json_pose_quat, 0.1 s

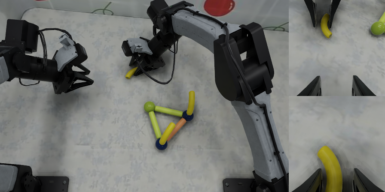R 375 38 17, -30 65 -70, 91 41 0, 36. L 296 169 102, 21 -72 -66, -91 -39 14, 36. Camera -20 -1 678, 41 1 -91, 1 -100 -1
{"right": {"position": [0.375, 0.038, 0.017], "rotation": [0.326, -0.499, -0.775, -0.208], "gripper": 0.036}, "left": {"position": [0.296, 0.169, 0.102], "rotation": [0.278, 0.774, -0.478, 0.307], "gripper": 0.036}}

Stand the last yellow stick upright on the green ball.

{"right": {"position": [0.371, 0.040, 0.015], "rotation": [0.331, -0.501, -0.774, -0.200], "gripper": 0.037}, "left": {"rotation": [0.279, 0.775, -0.478, 0.306]}}
